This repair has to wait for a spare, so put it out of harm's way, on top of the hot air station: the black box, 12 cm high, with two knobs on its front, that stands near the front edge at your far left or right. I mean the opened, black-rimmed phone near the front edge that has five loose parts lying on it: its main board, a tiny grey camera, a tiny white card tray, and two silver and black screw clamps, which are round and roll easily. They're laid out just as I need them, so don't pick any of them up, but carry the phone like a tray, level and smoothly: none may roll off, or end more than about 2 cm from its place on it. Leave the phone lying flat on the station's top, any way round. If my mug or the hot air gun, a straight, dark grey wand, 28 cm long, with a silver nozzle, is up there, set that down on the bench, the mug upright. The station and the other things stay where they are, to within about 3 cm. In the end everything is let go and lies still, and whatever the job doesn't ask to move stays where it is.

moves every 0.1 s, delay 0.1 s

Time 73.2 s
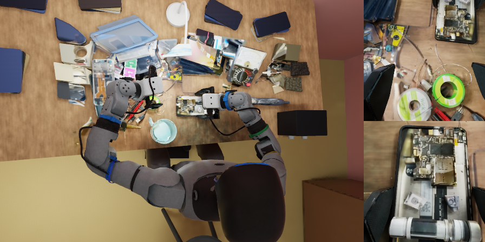C579 R556714272431573496495500600082e609676234 L521697282572568510514499401081e478658233

R500500499499500500478
R500500500500500500484
R500500500500500500484
R500498500500500500484
R500495500
R500488500
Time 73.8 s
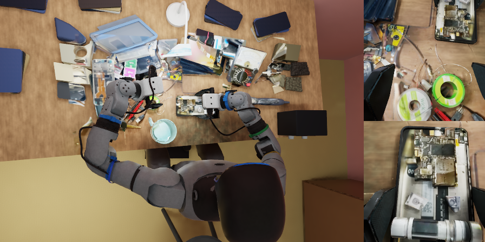C579 R556714272432573495495502600077e609675234 L521697282572568510514499401081e478658233

R500482501
R500482502
R500485503
R500491503
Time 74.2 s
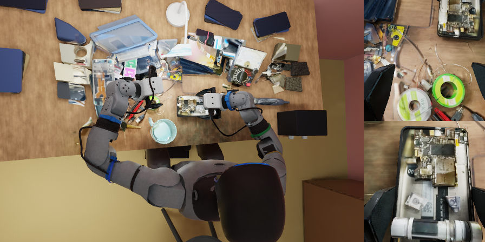C579 R556710271432573495495502600077e610675234 L521697282572568510514499401081e478658233

R500494503
R500496503
R500496503
R500497503
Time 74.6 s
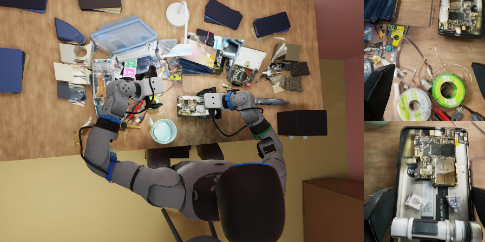C579 R556709271432573495495502600077e610674234 L521697282572568510514499401081e478658233

R500497503
R500497503
R500498502
hold
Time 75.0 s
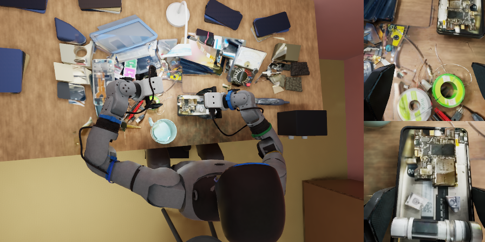C579 R556708272431572496495501600077e610674234 L521697282572568510514499401081e478658233

hold
hold
R501496500
R502493500500499500490
R509485498
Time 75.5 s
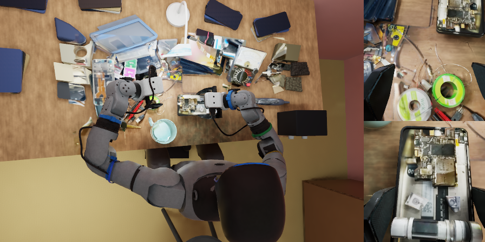C579 R556707272431572496494500600077e611673234 L521697282572568510514499401081e478658233

R515479497500498500490
R526473495500502500490
R533471494499506501490
R540471493499512501490e530479478
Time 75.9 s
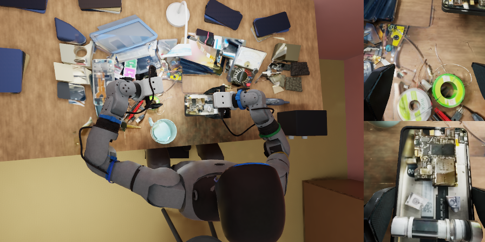C579 R565699271432573497496501600077e617669232 L521697282572568510514499401081e478658233

R543470493500516501490e530476472
R544473492500519502490
R543474494501520503490
R546477497502522501490
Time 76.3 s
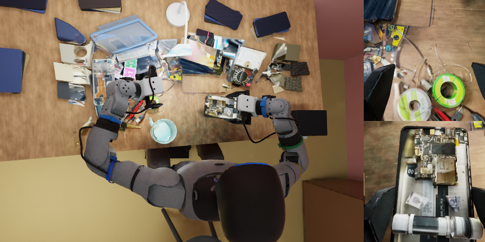C579 R581691267432573509516503599077e626663221 L521697282572568510514499401081e478658233

R548478497502523500490
R550480496502524500490
R552482496502525500490e505483466
R555483495501526499490e503483468
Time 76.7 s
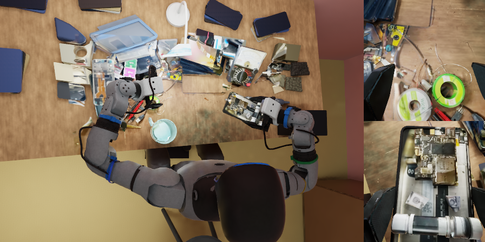C579 R598685265437573528543503590077e629659209 L521697282572568510514499401081e478658233

R556484495501527500490
R558485496502527500490
R560488493501527500490
R561491491501526499490
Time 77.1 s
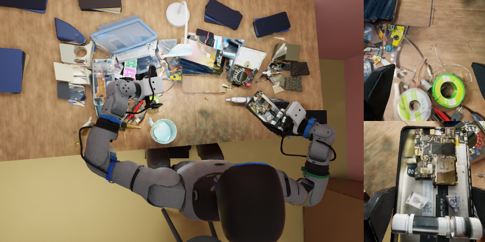C579 R616680263448572546568502573077e629655200 L521697282572568510514499401081e478658233

R562493490500526498490e499488485
R562496489500526498490e500487489
R561497489500525499490
R557498490501523500490
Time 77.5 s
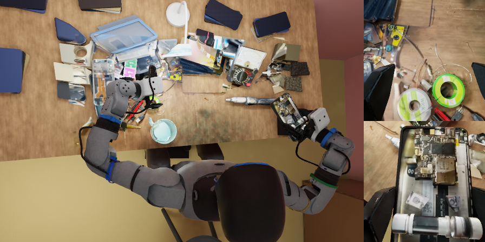C579 R635679260463572559586501552077e629652196 L521697282572568510514499401081e478658233

R555501488499521499490
R547503488498517499490
R539505489498514499490
R527506491498509499490
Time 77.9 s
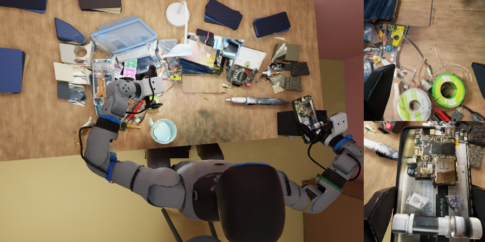C579 R651679258476571566594502533077e629651197 L521697282572568510514499401081e478658233

R519508492498506498490e502492500
R512511494498504498490e501494498
R507512496498503499490
R504511497
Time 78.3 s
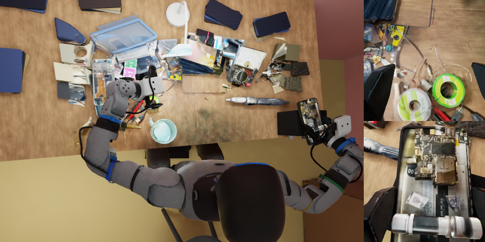C579 R654683257479572566596501529077e629651197 L521697282572568510514499401081e478658233

R504511495
R504508495
R505505495
R505504494
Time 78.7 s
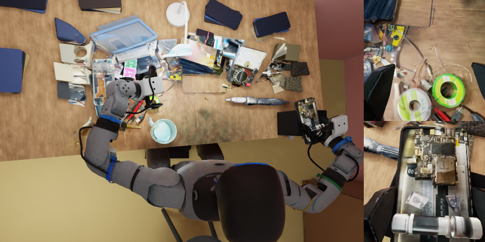C579 R654684258479571567596501530077e629652197 L521697282572568510514499401081e478658233

R505504494
R504503494
R505503494
R504503495
R503502496
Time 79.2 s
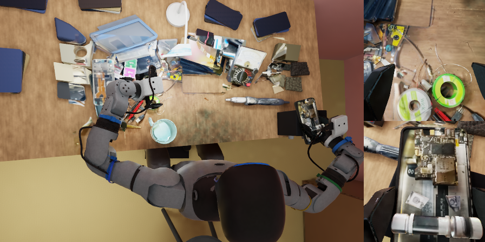C579 R655684257479572567596501529077e629651197 L521697282572568510514499401081e478658233

R502502496
R502502497
R501502498
R501502498
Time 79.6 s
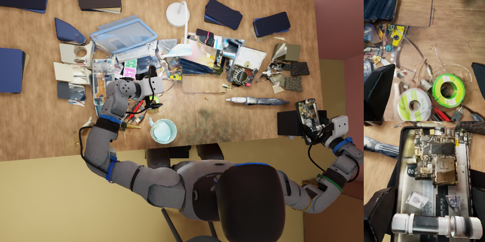C579 R655684257480572566596501529077e629651197 L521697282572568510514499401081e478658233

R501502498
R501499499500500500514
R501496499500500500506
R500493499
R498488501
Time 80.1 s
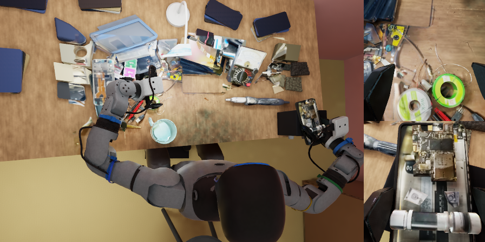C579 R656685256481574565596501527081e629650197 L521697282572568510514499401081e478658233

R498481504
R498475505502498500500
R492472506505497501500
R487471507508496502500
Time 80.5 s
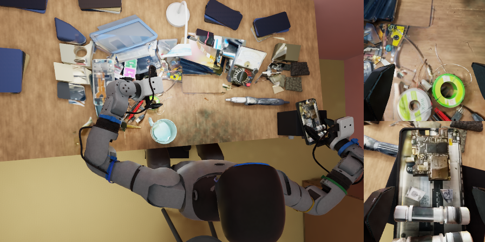C579 R657679255482574564597500526081e629648196 L521697282572568510514499401081e478658233

R479470508513495504500
R474469507515494505500e494499486
R476474506514494504500e495499487
R479478508512495503500
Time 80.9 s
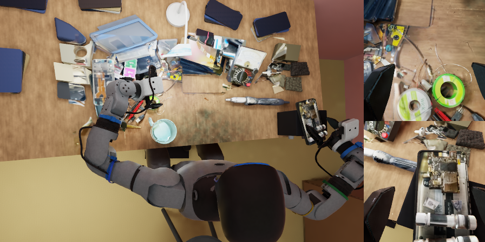C579 R650671256476566571595502530081e628648193 L521697282572568510514499401081e478658233

R487485508509496502500
R492490505505497501500
R496493503503498500500
R497494503503498500500
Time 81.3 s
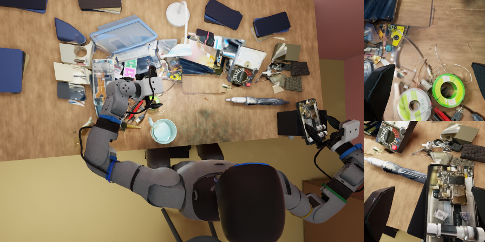C579 R647669257474561574595502532081e628648191 L521697282572568510514499401081e478658233

R497495503503498500500
R497495503503498500500
R498496502
R499497501
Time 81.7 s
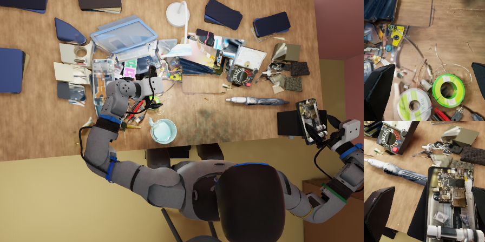C579 R647668257473560575594501533081e628648191 L521697282572568510514499401081e478658233

R499498501
hold
hold
hold
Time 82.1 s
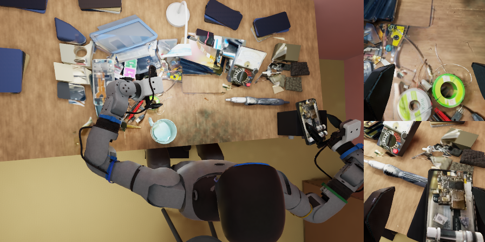C579 R647667258473559576594501533081e628648191 L521697282572568510514499401081e478658233

hold
hold
hold
hold
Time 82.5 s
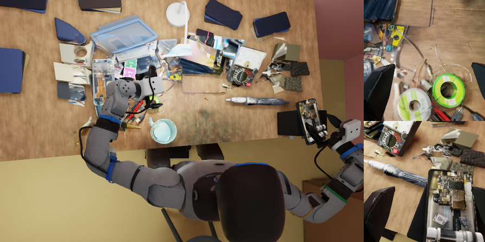C579 R647667258473559576594500534081e628648191 L521697282572568510514499401081e478658233

hold
hold
hold
hold
